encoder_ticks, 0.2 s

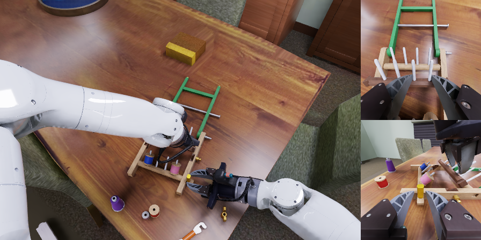R joints -33 -48 -10 -81 54 -15 31, 399 69 42, 7 93 -37, 100 -7 0, 25. L joints -16 -54 44 -100 -148 13 42, 515 142 64, 42 -3 -91, -6 -100 0, 36. Camera 84 6 804, 56 18 -81, 30 -95 0
1675,1498,1936,1125,2658,1880,2402,25,1863,1429,2548,916,361,2199,2528,36

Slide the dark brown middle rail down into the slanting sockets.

1675,1498,1936,1125,2658,1880,2402,26,1861,1432,2548,910,364,2200,2528,0
